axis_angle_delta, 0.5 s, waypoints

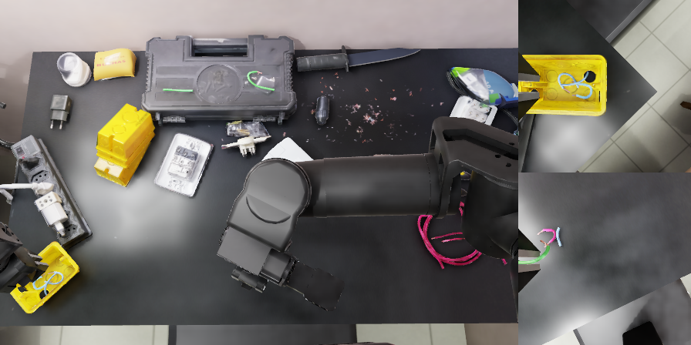R 209 6 73, -2 0 -100, -89 46 1, 7. L 213 390 99, 0 0 -100, 71 70 0, 11. Camera 150 6 862, 28 0 -96, -1 -100 0

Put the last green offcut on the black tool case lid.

right position: 9.9 2.0 2.9; rotation: 0.29 -0.95 0.12 1.0; gripper: 0.0
left rotation: -0.20 -0.10 0.97 0.1; gripper: 1.2
